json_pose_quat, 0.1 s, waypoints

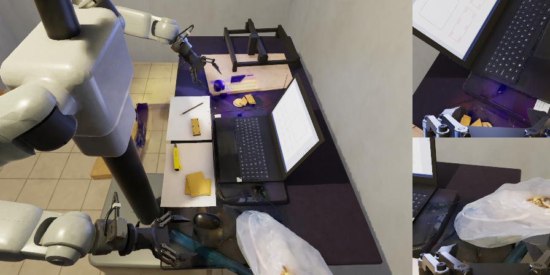R 301 -331 202, 80 22 -56, 27 -96 1, 89. L 350 352 198, 71 -23 -67, -68 -50 -54, 89. Camera 345 -538 901, -2 62 -78, 100 3 0
{"right": {"position": [0.301, -0.331, 0.202], "rotation": [0.061, -0.875, -0.121, -0.464], "gripper": 0.089}, "left": {"position": [0.350, 0.352, 0.198], "rotation": [0.101, -0.771, 0.490, -0.395], "gripper": 0.089}}

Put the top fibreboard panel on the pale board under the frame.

{"left": {"position": [0.391, 0.312, 0.191], "rotation": [0.144, -0.583, 0.728, -0.331]}}
